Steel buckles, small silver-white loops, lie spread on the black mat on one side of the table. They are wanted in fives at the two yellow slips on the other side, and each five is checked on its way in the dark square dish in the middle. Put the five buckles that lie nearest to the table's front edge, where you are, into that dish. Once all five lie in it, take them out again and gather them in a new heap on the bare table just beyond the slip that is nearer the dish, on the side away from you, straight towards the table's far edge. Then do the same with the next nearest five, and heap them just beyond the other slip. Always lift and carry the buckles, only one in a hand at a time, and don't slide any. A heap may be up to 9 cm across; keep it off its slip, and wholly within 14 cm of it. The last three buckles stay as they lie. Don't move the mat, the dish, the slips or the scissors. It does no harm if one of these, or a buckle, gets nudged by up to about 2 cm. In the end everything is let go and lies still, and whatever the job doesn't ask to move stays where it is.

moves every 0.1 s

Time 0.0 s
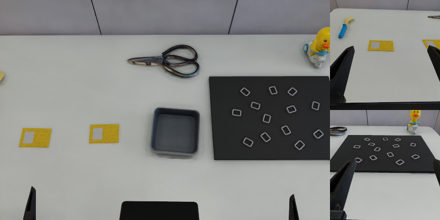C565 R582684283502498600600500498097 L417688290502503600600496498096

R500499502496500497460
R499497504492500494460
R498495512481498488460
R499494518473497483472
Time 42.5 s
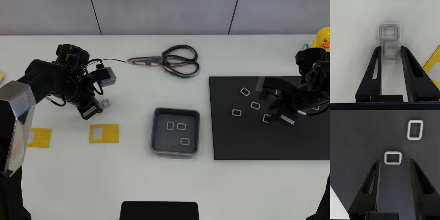C565 R572708341468594512537501593036 L456716352530594515548499412026

hold
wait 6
L501492500
L503484499500501500500
L522478491500507500505
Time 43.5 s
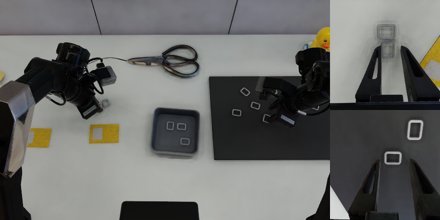C565 R572708341468594512537501593036 L457713351530594515547499412027

L540475484501512499505
L556479477501515498500
L561483475501516498500
L564488473500517499500
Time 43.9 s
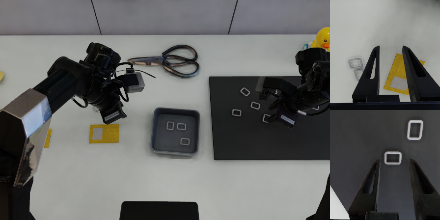C565 R572708341468594512537501593036 L477705343534594510529500404030

L564492473500518499500
L564498473499518499500
L564501474499517499500
L561506475499516499500
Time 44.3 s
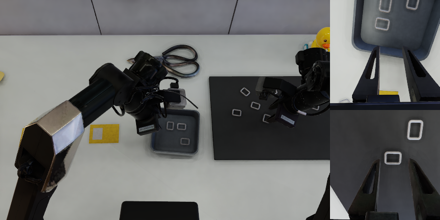C565 R572708341468594512537501593036 L502702332537593503507501400030

L558510476499516500500
L539515483498511501500
L525519490499507500500
L509515497498503501500
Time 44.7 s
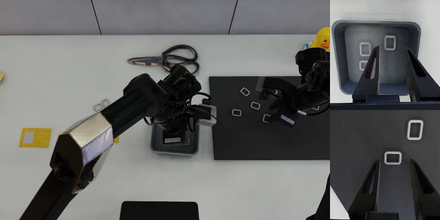C565 R572708341468594512537501593036 L516705326538593498493500400030

L503507500
L500504500
L499502500
hold
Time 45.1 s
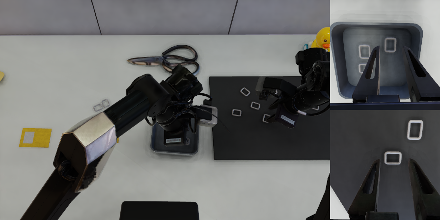C565 R572708341468594512537501593036 L516706326537593497493500400030

hold
hold
hold
L498518500500502500500
L497534499500503500500
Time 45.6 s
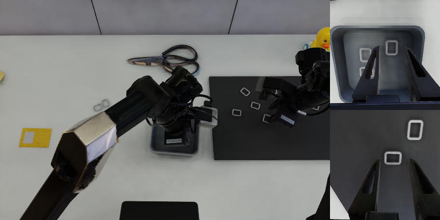C565 R572708341468594512537501593036 L517710326539592497490501400030

L495530497
L496515498
L499503501500500500469
L499501501500500500469
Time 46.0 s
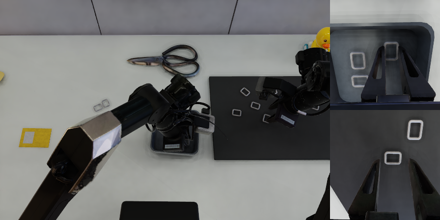C565 R572708341468594512537501593036 L516716325537593495489499401018

L499501501500500500482
L499500501500500500482
L499501501500500500482
L499480501
L499459501
L502466503
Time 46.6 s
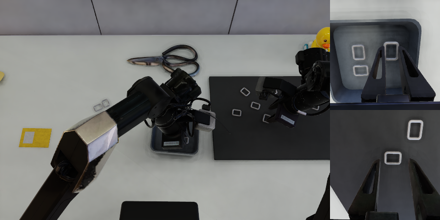C565 R572708341468594512537501593036 L516707325537593495489499401018

L503485504
L499502501
L499505501
L499503501
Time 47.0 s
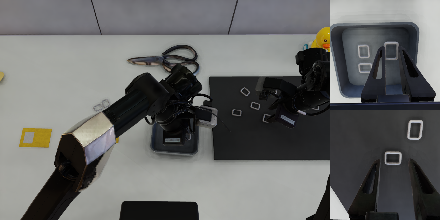C565 R572708341468594512537501593036 L516705325538593495489500401018

L499502500
L499502501
hold
L492497504500497500490
L485493508500494500490
L465491518500487500490
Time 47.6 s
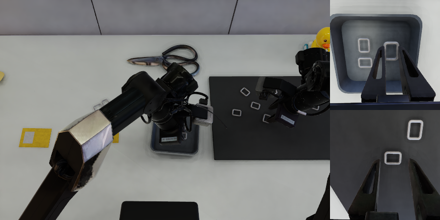C565 R572708341468594512537501593036 L512705327537593496494498400018

L449491526501482499490
L435496531501478500490
L432498532501477500490
L432503531501477500490
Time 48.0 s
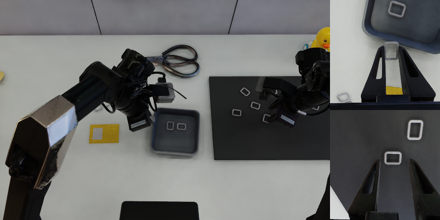C565 R572708341468594512537501593036 L490705339537593507522499402018

L433508531501476500490
L442515526501479500490
L451521522501483500490
L471522512500491500490
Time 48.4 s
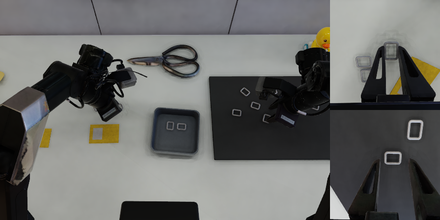C565 R572708341468594512537501593036 L469712350534592517546500411018

L489520503499497500490
L498513500500499500514
L500507500500499501508
L500503500500500501506
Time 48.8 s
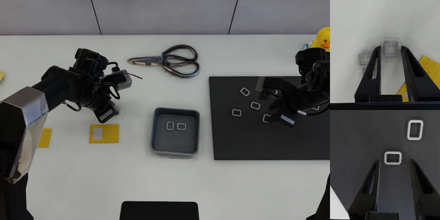C565 R572708341468594512537501593036 L467715350533592518548500412027

hold
hold
hold
hold
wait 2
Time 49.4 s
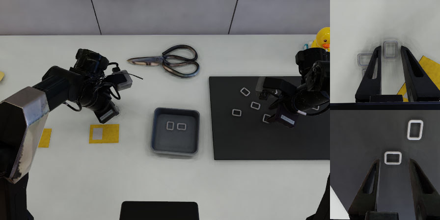C565 R572708341468594512537501593036 L467716350533593518548500412026

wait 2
L502491499
L503483499500501499500
L523474493500510499510
L543468488501518498510
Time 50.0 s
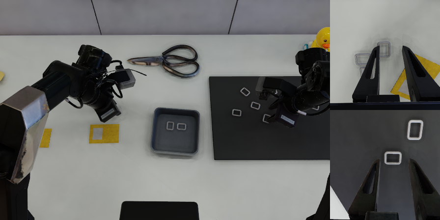C565 R572708341468594512537501593036 L472710348534593514541499409033

L562473483502525497506
L566483480501527497500
L565495480499527498500
L563503482499526498500
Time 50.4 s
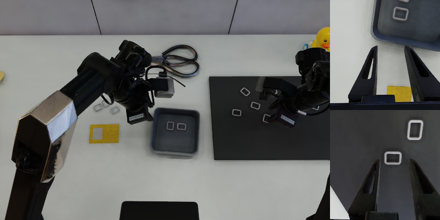C565 R572708341468594512537501593036 L496702340541591502505500400036

L544512488499517499500
L527519493499510500500
L509513497499504501500
L502505499
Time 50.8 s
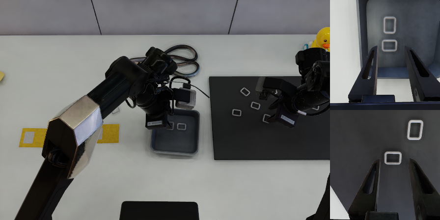C565 R572708341468594512537501593036 L506707337541591496492499400036

hold
L500498500
L500497500
L500497500
L500498500
L500498500
L500498500
L500498500
L500498500
L500498500
L500497500
L499514500
L499530500500501499500
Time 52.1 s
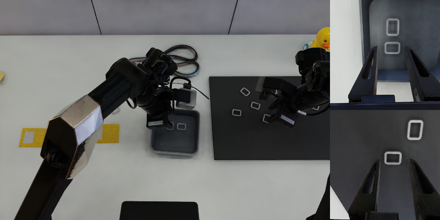C565 R572708341468594512537501593036 L507710338542591497491501400036

L496527498
L496514498
L499503499500500500464
L499500499500500500464
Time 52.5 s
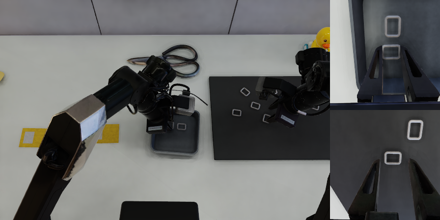C565 R572708341468594512537501593036 L506716337542591496491500400024

L499500500499500500477
L498500500499500500477
L498501499499500500477
L498480499
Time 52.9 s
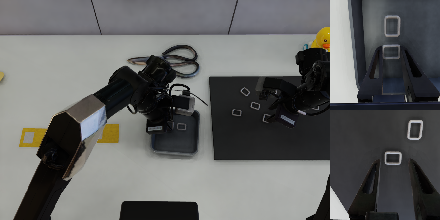C565 R572708341468594512537501593036 L506715337541591495490499400024

L499458500
L501466503
L502485503
hold
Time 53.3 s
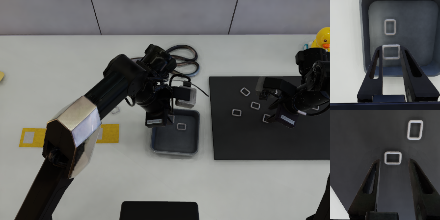C565 R572708341468594512537501593036 L507705337542590496490500400024

L499502500
hold
hold
hold
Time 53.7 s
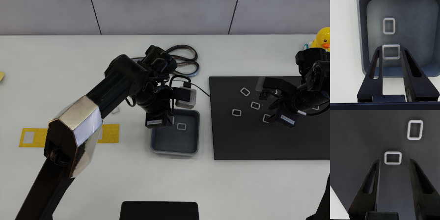C565 R572708341468594512537501593036 L506706337541591495490499400024

hold
L490496505500496500490
L482492509500493500490
L459492521500484500490
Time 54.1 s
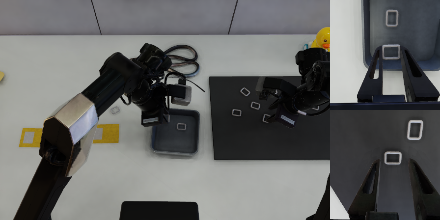C565 R572708341468594512537501593036 L502705339542591497497498400024

L443493530501476500490
L429499534501471500490
L428503534502471500490
L435512529502475500490
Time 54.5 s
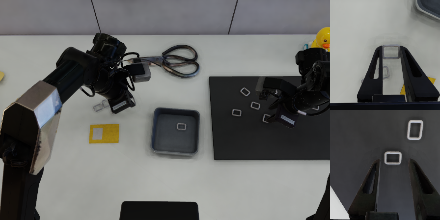C565 R572708341468594512537501593036 L477707353539591513533499406024

L443520526501478500490
L466523514500487500490
L486522505500495500490
L499513499500500500514
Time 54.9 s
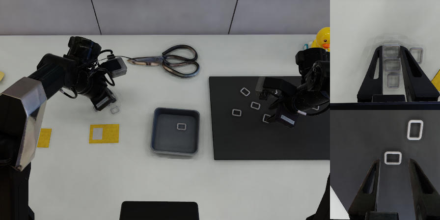C565 R572708341468594512537501593036 L465715359537591519548499412024

L501506499500500500508
L501501500500500500506
hold
hold
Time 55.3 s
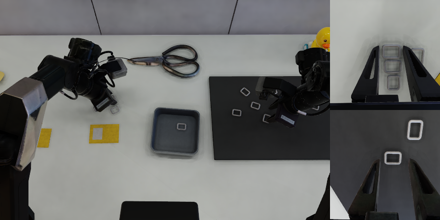C565 R572708341468594512537501593036 L465716359537591519548499412031

hold
L502493499
L504484498501501500500
L523476491502508498500
L541472483502514497500
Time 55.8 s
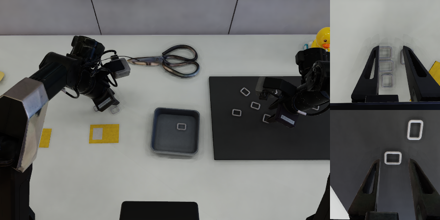C565 R572708341468594512537501593036 L470711356538591516543498410031

L557474476503519496500
L562479474503522495500
L564487472502522495500
L564493473501522495500
